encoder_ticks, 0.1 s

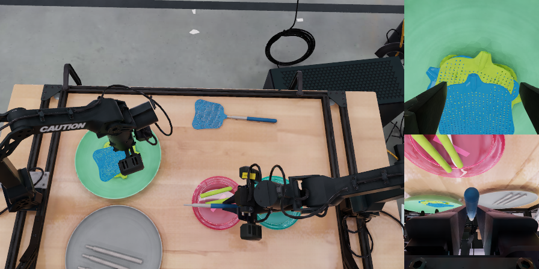R joints 5 80 33 5 3 5, -21 -97 110, 0 76 -65, -100 1 1, 12. L joints 28 102 66 -54 0 6, 141 187 63, 0 0 -100, -93 -37 0, 65. Camera -189 -28 1021, 37 0 -93, 2 -100 1
2103,2959,2423,2103,2083,2100,12,2367,3210,2801,1434,2042,2117,65

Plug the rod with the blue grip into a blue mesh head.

2103,2959,2423,2103,2083,2100,0,2368,3208,2806,1423,2039,2102,70
